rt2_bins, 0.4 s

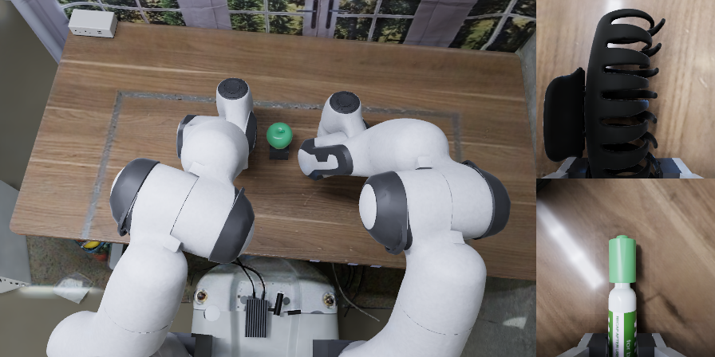R 576 -164 19, -1 -1 -100, 76 -65 0, 16. L 588 91 32, -2 -1 -100, 99 14 -2, 38. Camera 61 -1 1163, 35 1 -94, 4 -100 1

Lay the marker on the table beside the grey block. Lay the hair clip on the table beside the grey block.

0 128 128 128 127 128 128 218 128 128 127 128 128 128 145
